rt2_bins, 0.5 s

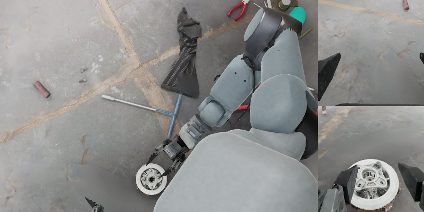R 185 -33 94, 19 87 -45, 98 -19 4, 58. L 304 211 234, 81 -12 -58, -14 -99 1, 101. Camera 109 41 1453, 14 -19 -97, -81 -59 0

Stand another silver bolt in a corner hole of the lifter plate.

0 113 73 139 89 145 112 122 128 128 128 128 128 128 0
